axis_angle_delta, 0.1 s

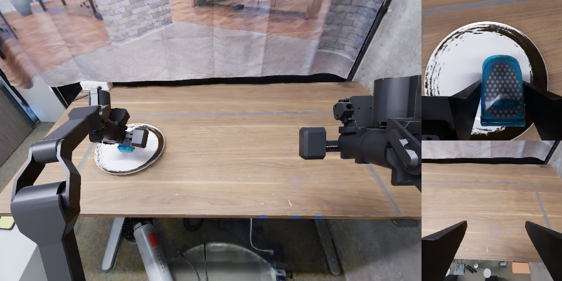R 351 -245 271, 76 1 -65, 2 -100 0, 86. L 541 319 71, 49 -8 -87, -15 -99 0, 48. Camera 15 16 625, 69 1 -73, 0 -100 -2

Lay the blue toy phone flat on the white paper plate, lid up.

left position: 1.0 1.5 -0.9; rotation: 0.01 0.00 1.00 1.9; gripper: 0.6
